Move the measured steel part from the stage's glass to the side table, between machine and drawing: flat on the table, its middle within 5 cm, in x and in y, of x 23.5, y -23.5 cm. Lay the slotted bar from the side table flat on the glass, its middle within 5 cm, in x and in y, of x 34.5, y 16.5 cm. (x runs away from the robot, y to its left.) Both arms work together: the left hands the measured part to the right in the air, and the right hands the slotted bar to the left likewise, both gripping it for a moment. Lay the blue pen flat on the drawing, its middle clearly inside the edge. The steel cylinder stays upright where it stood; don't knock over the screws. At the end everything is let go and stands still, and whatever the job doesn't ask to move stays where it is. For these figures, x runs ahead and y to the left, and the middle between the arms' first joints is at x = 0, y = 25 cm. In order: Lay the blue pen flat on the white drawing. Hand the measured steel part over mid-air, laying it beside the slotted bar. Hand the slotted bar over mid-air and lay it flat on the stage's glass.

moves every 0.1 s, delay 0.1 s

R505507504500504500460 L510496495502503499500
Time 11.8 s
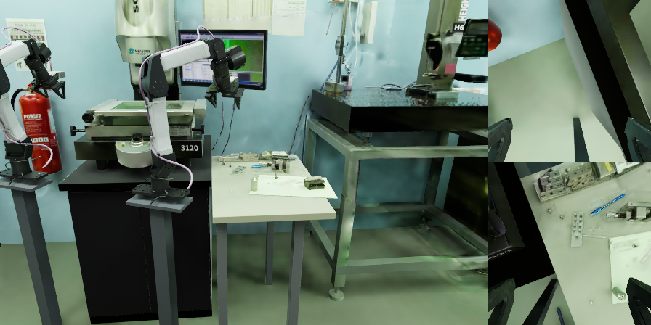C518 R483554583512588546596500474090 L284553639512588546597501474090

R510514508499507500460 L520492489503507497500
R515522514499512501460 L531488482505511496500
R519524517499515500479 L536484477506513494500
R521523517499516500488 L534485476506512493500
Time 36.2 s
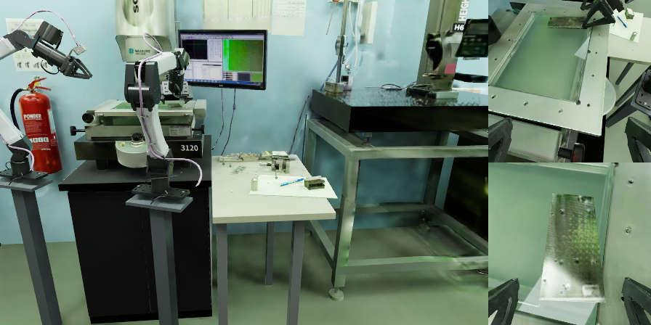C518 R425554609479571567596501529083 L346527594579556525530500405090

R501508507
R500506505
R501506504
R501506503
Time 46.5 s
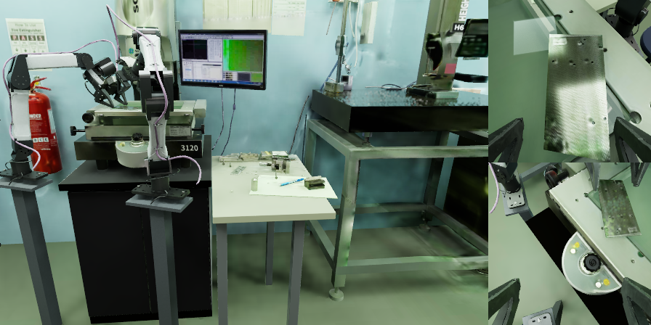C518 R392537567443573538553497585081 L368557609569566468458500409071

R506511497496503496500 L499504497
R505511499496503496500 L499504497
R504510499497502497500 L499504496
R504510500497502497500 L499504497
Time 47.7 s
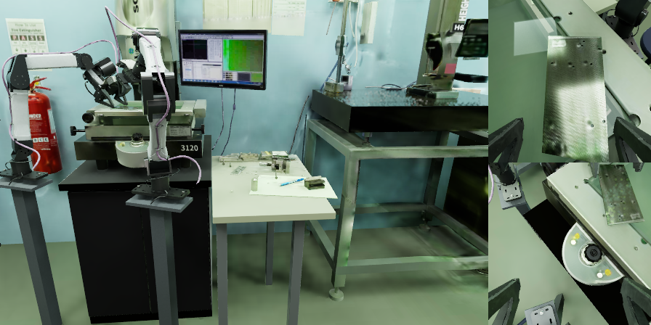C518 R394540565447576538555497583081 L368557608569565468458501409071

L499503499
L499503499
L499503500
L499503500
L499503499
L499503499
L499503500
L499503500
L499503500499501502460
L499503499499501502460
L500502502500500501460
L500503503500500501460
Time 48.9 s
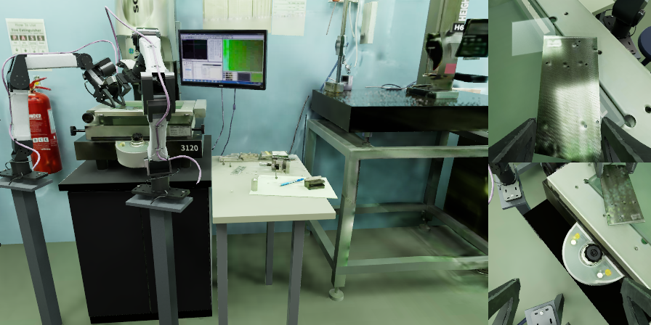C518 R394540565447576538555497583081 L368557607568565467457500410051

L500503503500500501460
L500503503500500501460
L500503503
L500503503
R498501499 L500493500
R497502497499501500500 L500484497
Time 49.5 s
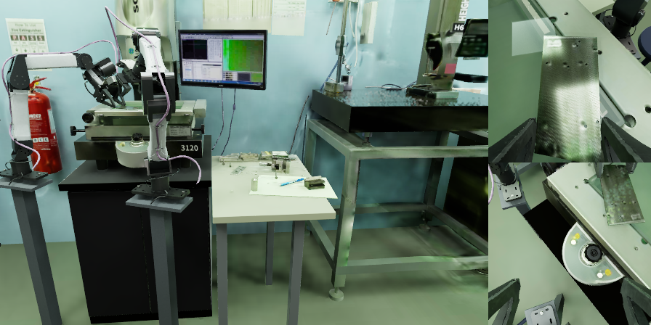C518 R394540565447576538555497583081 L368557607568565467457500410051

R494504496498502499500 L500475486500502502490
R494504496497504498500 L501467476501503501490
R496503498498505498500 L501468477500503498490
R498503499499507498500 L501468473501505496490
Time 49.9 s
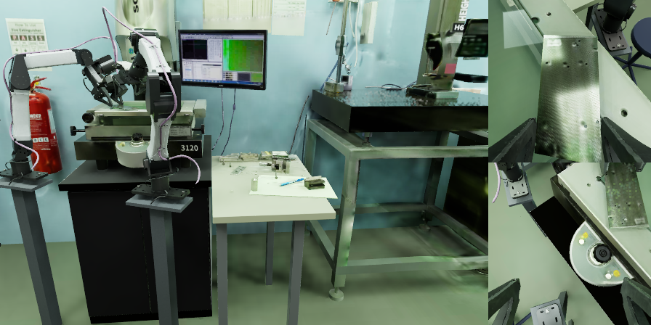C518 R391541562447577534553499585081 L367555601561571465454497411051

R497503499499509498500 L500468470502506494490
R497502498499508499500 L500466469503506493490
R497501500500509499500 L500464467503506492490
R499501502501509500500 L499463471502505492490
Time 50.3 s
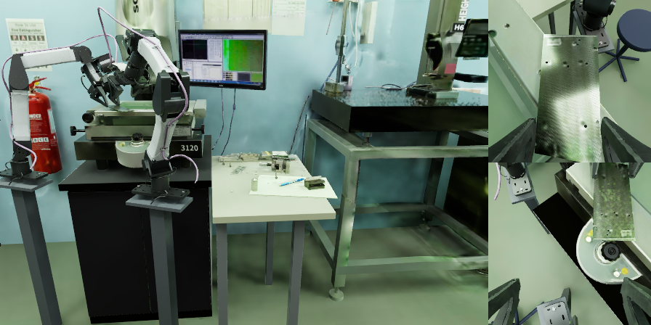C518 R388542560449579533555500583081 L366554591554574460447494416051

R498500502501508500500 L500462477502504490490
R499499503501508500500 L501463481502503489490
R499498504502507500500 L501464485502502489490
R499498504502506501500 L502464488502502488490
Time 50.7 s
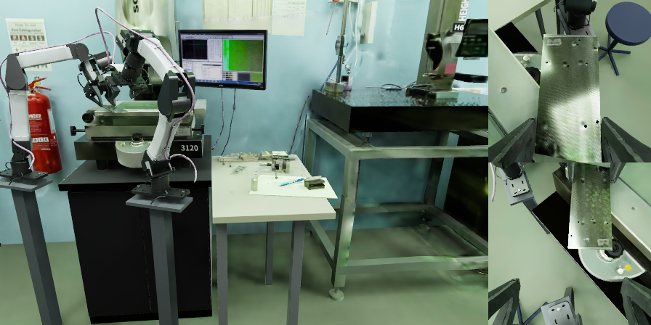C518 R387543558451580535558501581081 L365553583549576458442493419051

R500498504502506501500 L503464490501501488490
R500498504502505501500 L504465491501501487490
R499498503502504501500 L504465491501501487490
R499498503502504501500 L504465491501501487490
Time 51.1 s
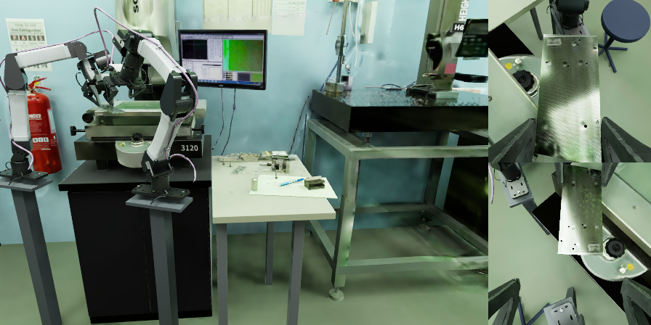C518 R386543558451580536561501580081 L365552579547577457439493421051

R499498503502504501500 L504464491501501487490
R499498504502504500500 L504465493500500487490
R500498505502503500500 L504466496500500487490
R501498505502503500500 L504467499500499487490
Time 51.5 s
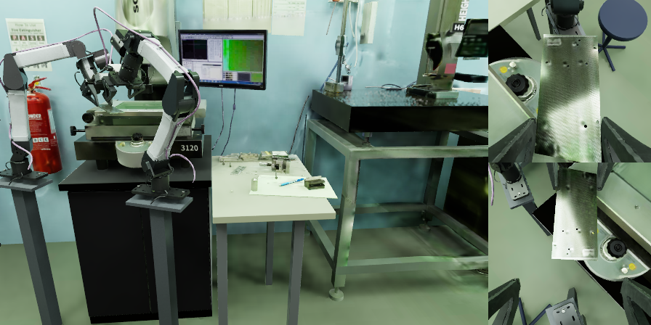C518 R386543557451579536562502579081 L364551577546578457438493422051

R502497505503503501500 L505467499500499487490
R501498505503502501500 L505467499500499486490
R501498504 L506467499500499486490
R500499503 L505470499500500487490
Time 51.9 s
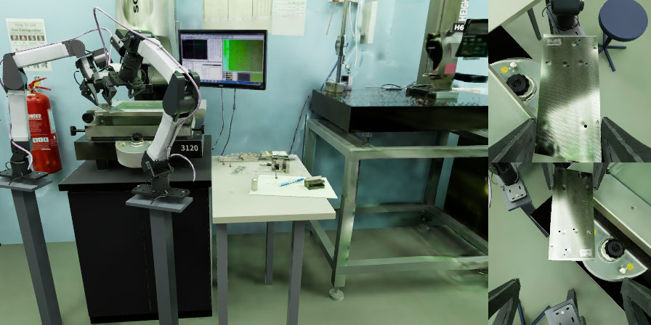C518 R386543558452579538563501578081 L364551577546578457438493422051

L506478498499501490490
L506490498498501495490
L505499500
L503502501
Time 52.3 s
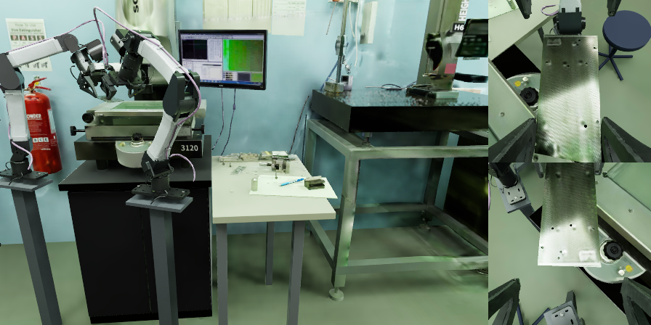C518 R386542558451578539563500578081 L365543576554573458438501422051

L503503502
L502504503
L502504503
L502504503
L502503502
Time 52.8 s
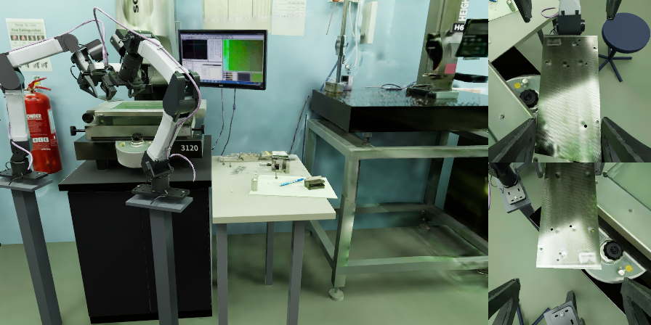C518 R386542558451578539563500578081 L365542575555572457437501422051

L501502502
hold
hold
hold
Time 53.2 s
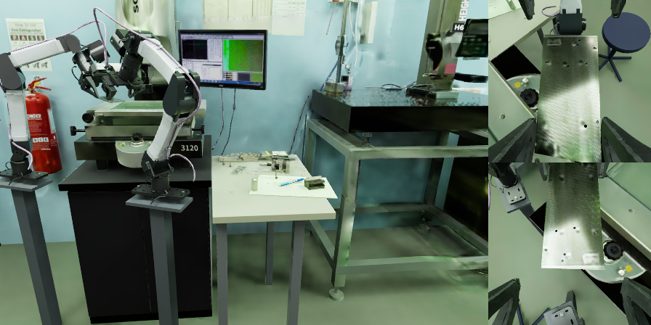C518 R386542558451578539563500578081 L366543576554572457438500422051

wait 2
R496503504
R492505508499501499500
R491504508
R491503508
R490504508
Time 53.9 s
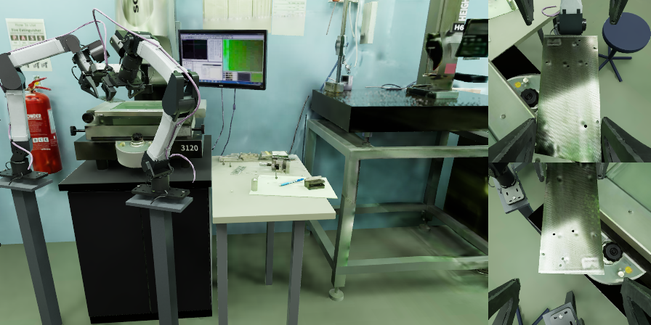C518 R385543560452578539563500577081 L366543576554572457438500422051

R491504508
R491503508
R491503508
R491504508
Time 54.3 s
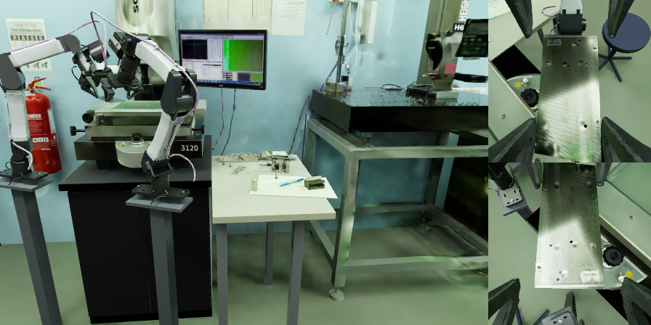C518 R383544562452578540564500577081 L366543576554572457438500422051

R492503506
R494502504
R496501502
R497501502
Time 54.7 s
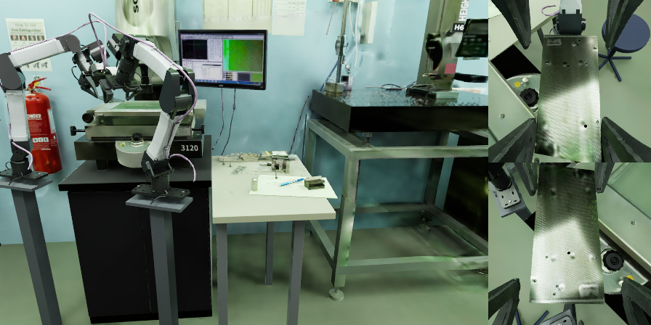C518 R381546563453579540564500577081 L366543576554572457438500422051

R498500501
R497500500
R497500499
R498500499
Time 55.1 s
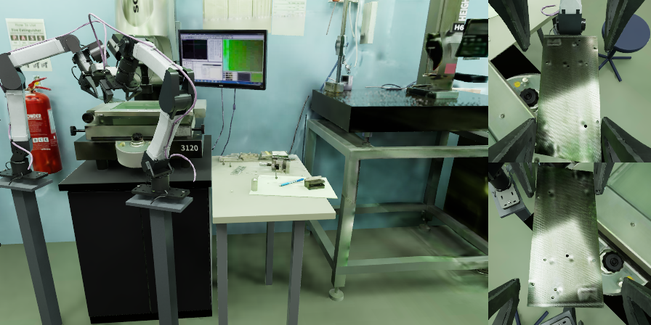C518 R381546564453579540564499577081 L366543576554572457438500422051

hold
hold
hold
hold
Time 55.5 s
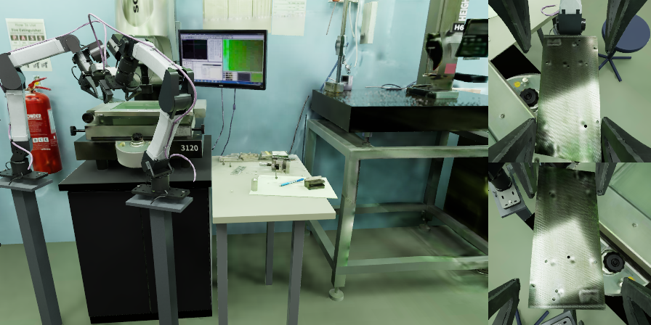C518 R380546564453579539564500577081 L366543576554572457438500422051

R500499500499501500460
R500499500499501500460
R500499500500501500460
R501499501500501500460
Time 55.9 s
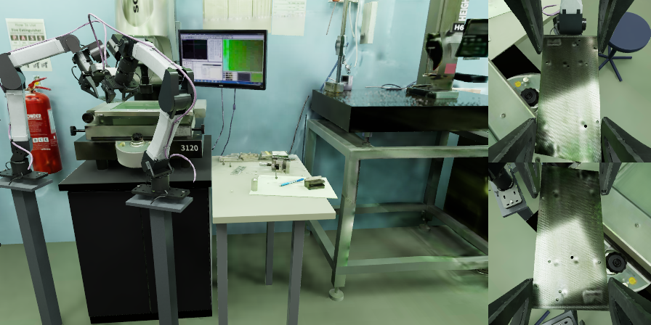C518 R380546564452579539564501577058 L366543576554572457438500422051

R501499501500501500460
R501499501500501500460
hold
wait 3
L500500499500500500524
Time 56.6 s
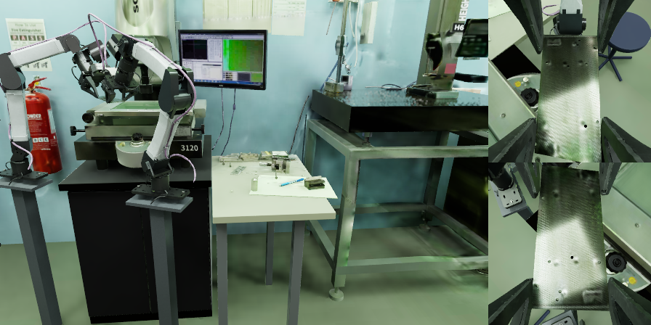C518 R380546564453579538564501577058 L366543576554572457438500422051

L500500499500500500524
L500500499500500500522
R500498500
R499497500
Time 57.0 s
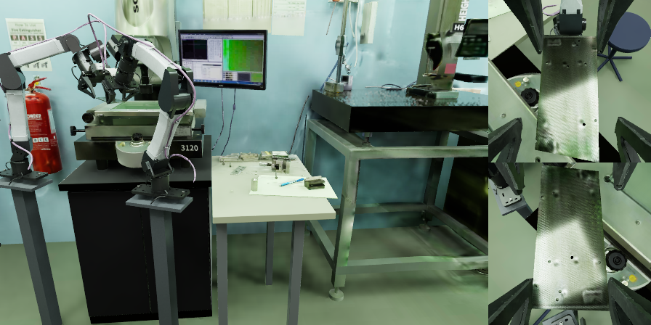C518 R380547564454580538564501577058 L366543576554572457438500422074

R499497500
R499497501
R509497492 L498499502
R519497484 L496497503
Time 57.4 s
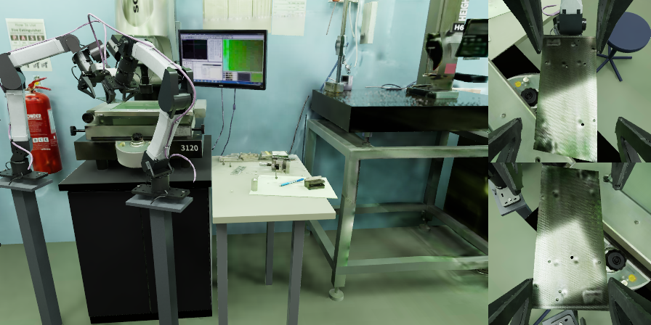C518 R381547564454580538565501576058 L366543576554572457438500422074

R532498490501504500490 L494495504499499499500
R542503500500508498490 L492494506499498499500
R536508507499508495490 L491495506
R532510510499507494490 L490493503498497500500
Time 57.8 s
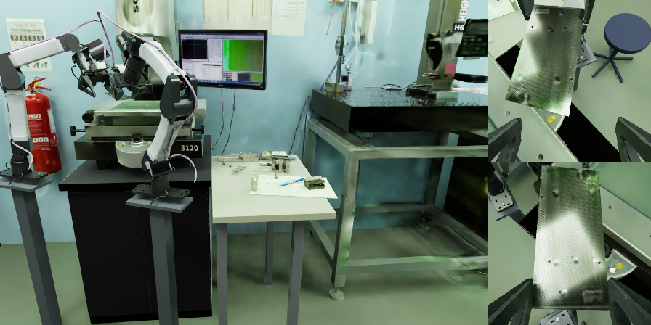C518 R392543563456576547572500569058 L365542578555572458439500421074

R528510511498505495490 L490491501498496499500
R523509510498504497490 L491491501498496499500
R526508509499504497490 L492492501498496499500
R525507507500502497490 L494494501497496499500
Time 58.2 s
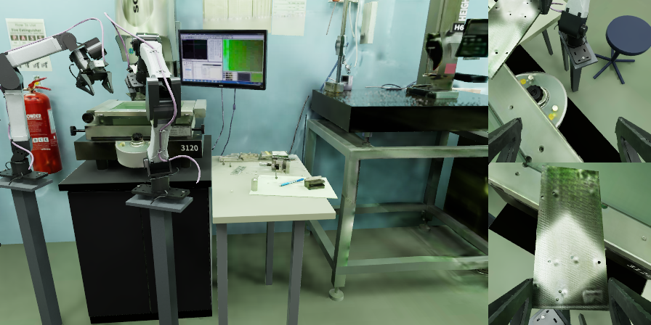C518 R402544568466578553582496557058 L364541578557571459441501420074

R521507505500502498490 L496497501497496500500
R523507505500502498490 L497498501497496500500
R524507506500502499490 L497498501497496500500
R522507506499502500490 L498499502498497500500
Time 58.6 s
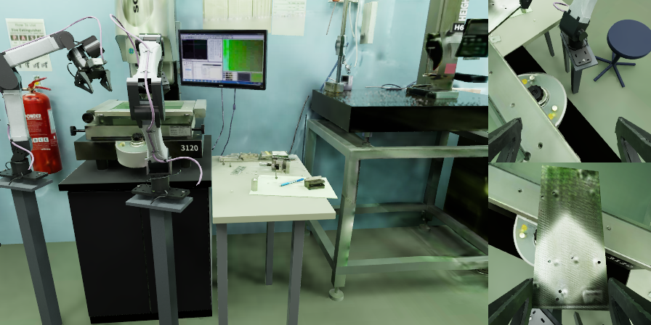C518 R413544572476577559588492546058 L363539578559570459443500418074

R522507506499501500490 L498500502
R522507507499501500490 L498501502
R523506508500502501490 L498501502
R526504508500502501490 L498501502
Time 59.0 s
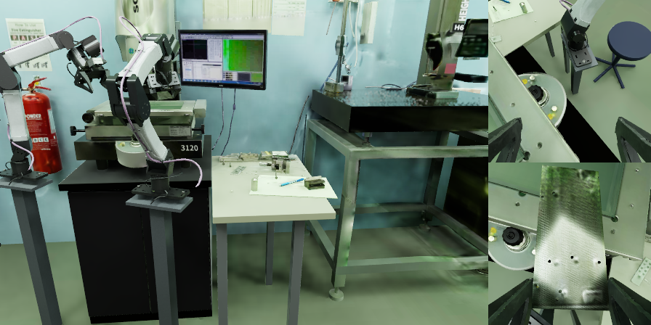C518 R425544575487577563594489533058 L363538578560569460444500417074

R527503508501502502490 L498500501
R532502509502503502490
R518500506502499502490
R517498506504498502490
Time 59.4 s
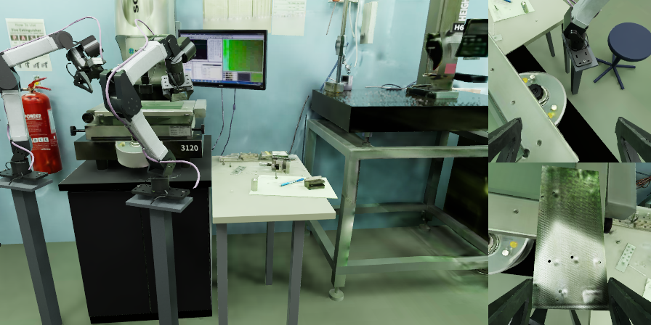C518 R439546577496578563597489520058 L362538578560569460445499417074

R521498506504499503490
R531497505505502503490
R522498505505500502490
R521499504505499503490
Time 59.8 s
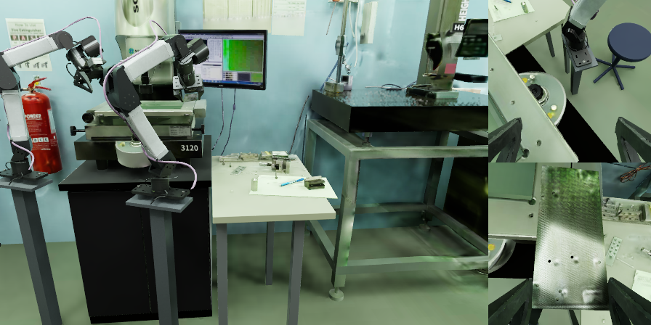C518 R450546577501578563599489512058 L362538578560569460445499417074

R524500502506500503490
R532501500507502504490
R523501502506499503490
R522502501507498503490
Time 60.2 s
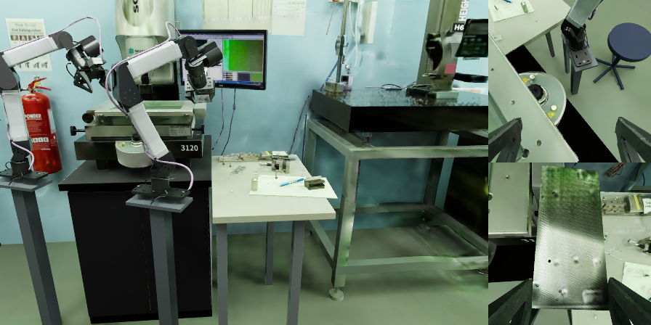C518 R461548576506577564599490503058 L362538578560569460445499417074

R523503499508498503490
R530506497508500504490
R523505500507499503490
R518513500506497503490
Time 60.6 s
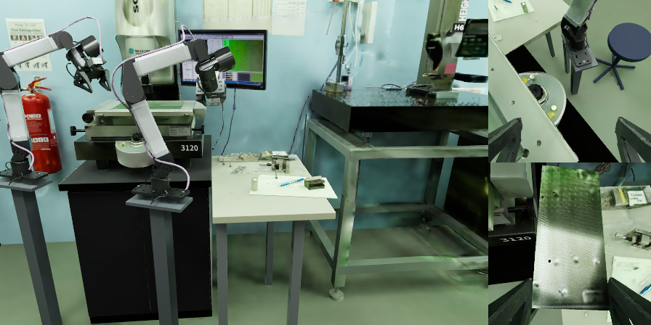C518 R471550573509576565600491497058 L362538578560569460445499417074

R516519499505496503490
R519528495503497504490
R515527498502496505490
R510530498501495505490
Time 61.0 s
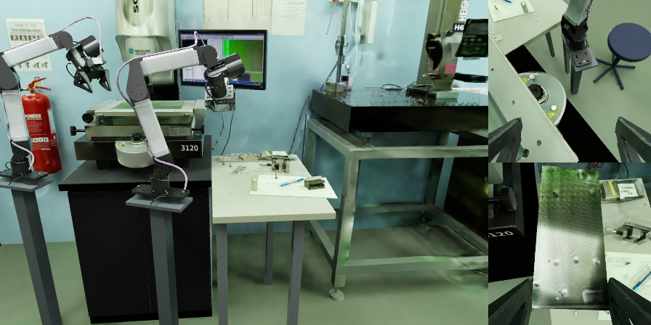C518 R481556570511576564599491494058 L362538578560569460445499417074

R507534497500494504490
R507542494499494505490
R504535496499495505490
R501537495498494505490
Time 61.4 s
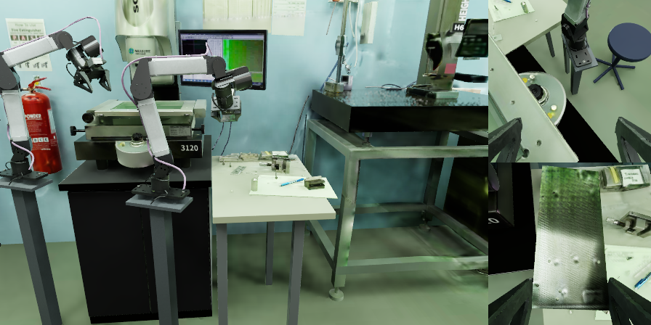C518 R485566568508578562600492496058 L362538578560569460445499417074

R498539495497494504490
R496547492496494506490
R495539494497495506490
R494539493497495506490
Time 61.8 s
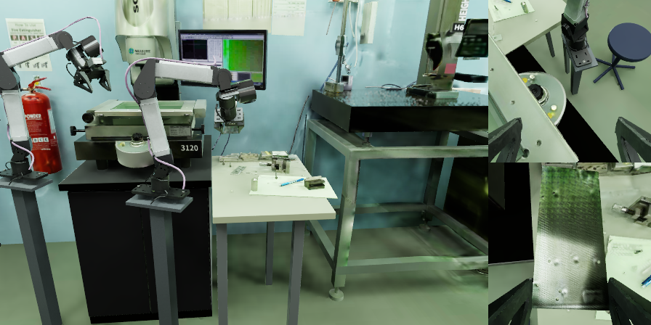C518 R487577566505581558600494500058 L362538578560569460445499417074

R491540493497494505490
R488548492497494507490
R488539494498495507490
R489538495498495506490
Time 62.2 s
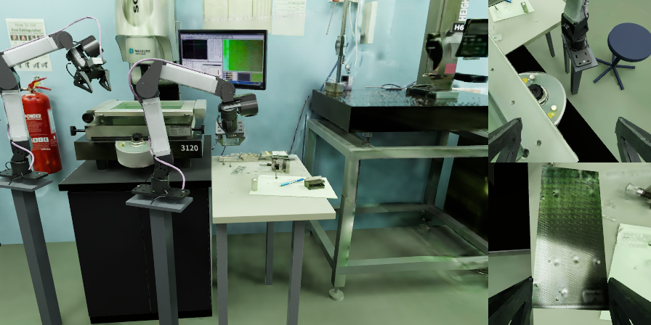C518 R487588563502584554600496503058 L362538578560569460445499417074

R489539496499495505490
R487547495499495506490
R486551496500496507490
R488550498501497505490
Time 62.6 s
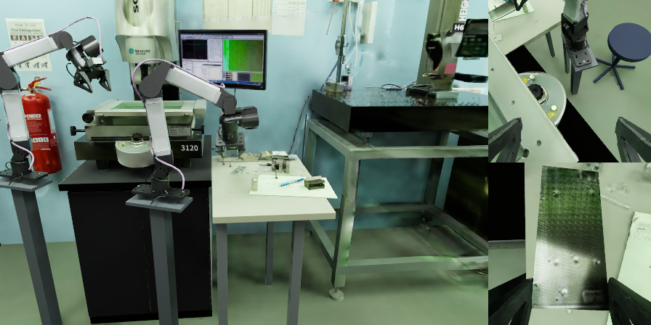C518 R487598562500586552600496506058 L362538578560569460445499417074

R490545500502498504490
R491540502502498503490
R491532502503498503490
R490527502503498504490
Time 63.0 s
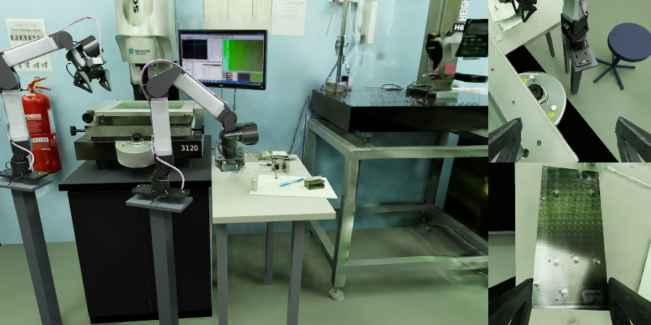C518 R486613561499586550600497507058 L362538578560569460445499417074

R489523502503498504490
R487521501502498505490
R484519501502498506490
R483517501502498507490
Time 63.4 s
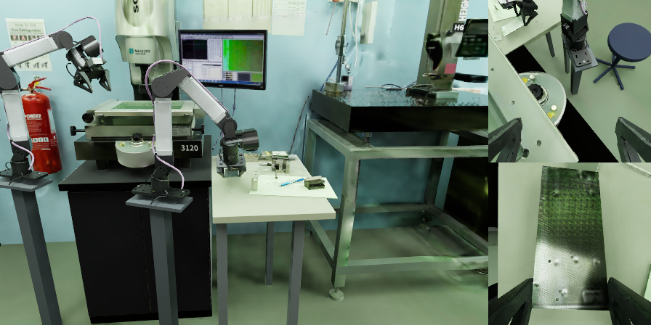C518 R488619561501586550600494507058 L362538578560569460445499417074

R482516501502498507490
R481516501502498508490
R480516501502498508490
R480516500502498508490
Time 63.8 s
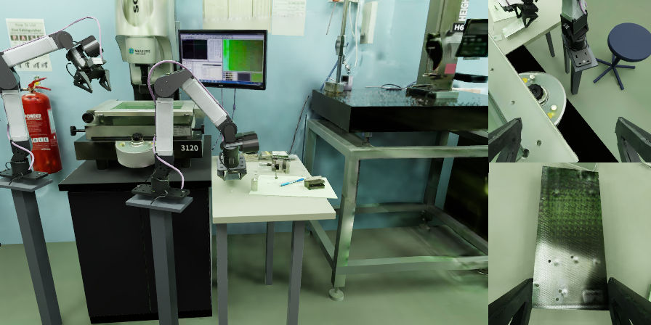C518 R489621561502586551600494507058 L362538578560569460445499417074

R479513500502498508490
R480510501502498508490
R480508501502498508490
R479508500502498508490
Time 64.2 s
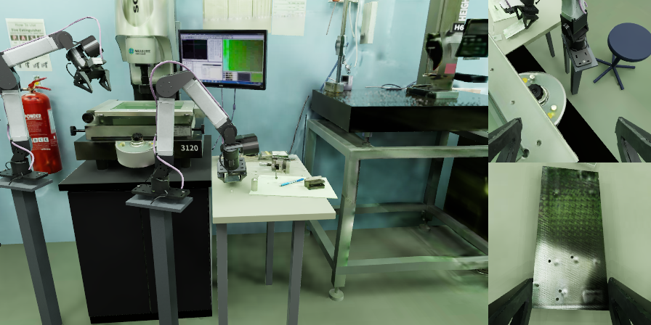C518 R489623561502586551600493507058 L362538578560569460445499417074

R478508500502498509490
R478508500502498509490
R480506501502499508490
R485502501502499506490
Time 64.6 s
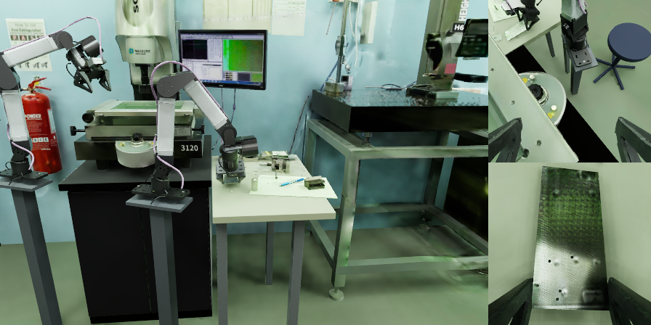C518 R486625561500587550600496508058 L362538578560569460445499417074

R491499502503499504490
R496498503503500502490
R499498502
hold
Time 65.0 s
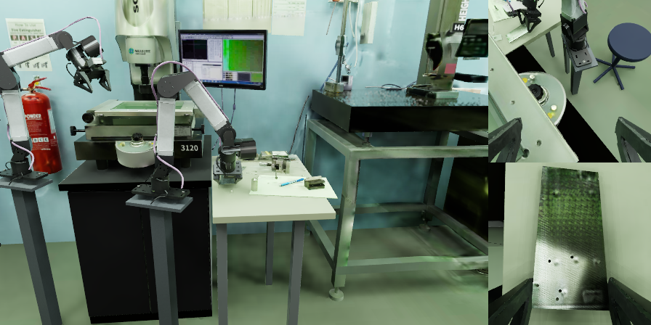C518 R483625561496586552600500508058 L362538578560569460445499417074

hold
hold
hold
R501500500499500500517
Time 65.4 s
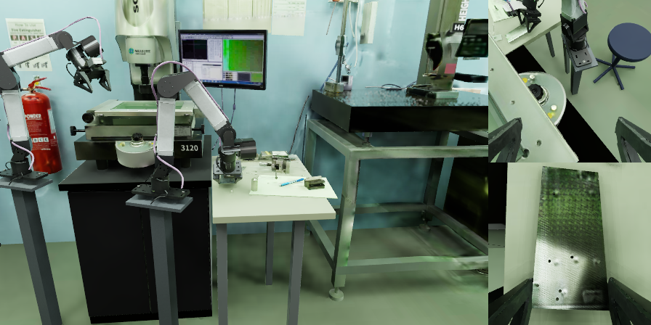C518 R483625561495585553600500508058 L362538578560569460445499417074

R500500500499500500517
R500500500499500500515
hold
hold
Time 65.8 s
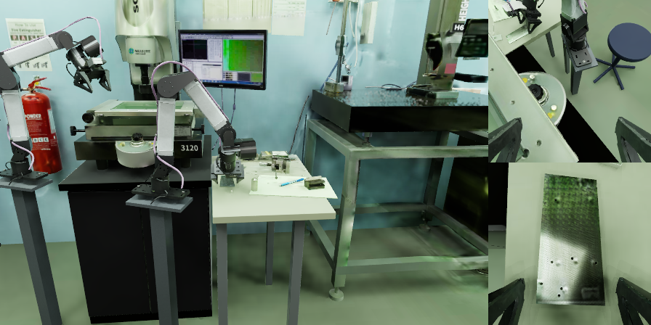C518 R483625561495585553600500508073 L362538578560569460445499417074

hold
R501488499
R502475500
R507465511497504499500
R511460523495508499500
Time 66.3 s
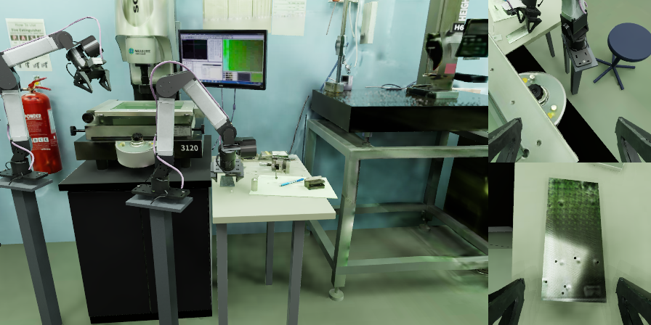C518 R483622562494585553600501508073 L362538578560569460445499417074

R511471533494513500500
R512484536493519501500
R512494524494519501500
R517493526496521498500
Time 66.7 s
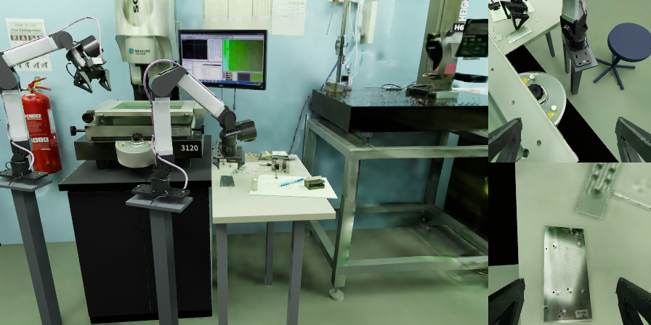C518 R484614573496587550600503502073 L362538578560569460445499417074

R521491529498521496500
R523489531500520494500
R521490524501516494500
R521491519502515494500
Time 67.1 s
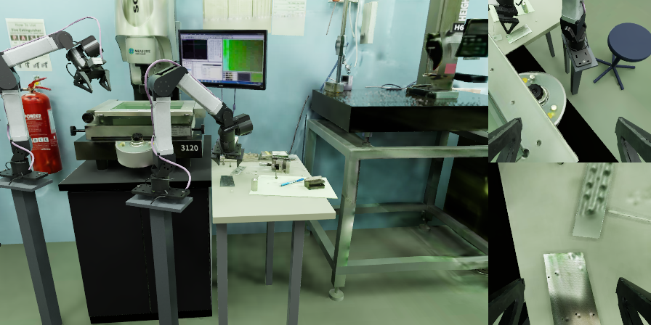C518 R484613581501588547599505487073 L362538578560569460445499417074

R519491518502513495500
R517491520502511494500
R516491520502510494500
R516492516502509494500
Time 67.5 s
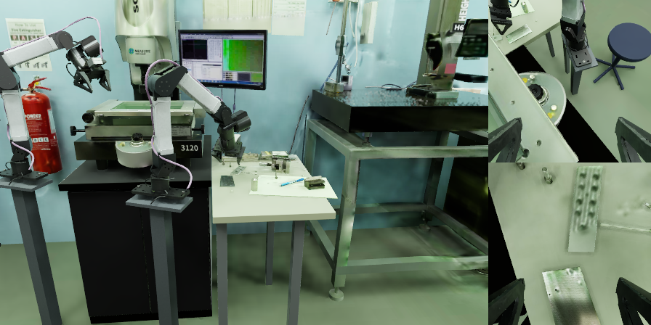C518 R485612586506588547597505478073 L362538578560569460445499417074

R516493514502508494500
R516493514502508494500
R516492515503507494500
R516492515503506494500
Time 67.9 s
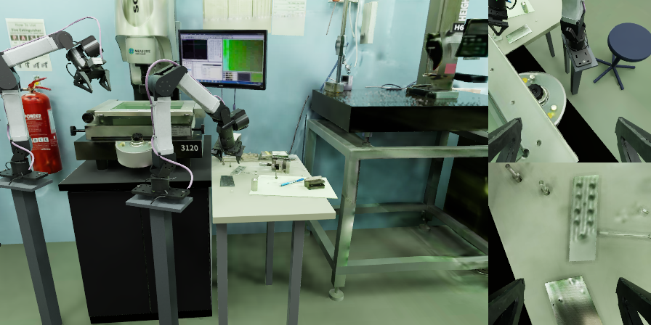C518 R485612588509588547596505472073 L362538578560569460445499417074

R516492512503505494500
R515492510502504494500
R515493508502503494500
R514493507501503494500
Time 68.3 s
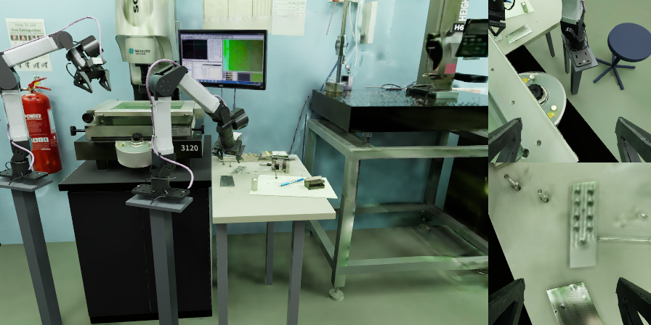C518 R486612590510588547595505470073 L362538578560569460445499417074

R514494507501502494500
R514494507501502494500
R512494506502501495500
R508496503501501496500
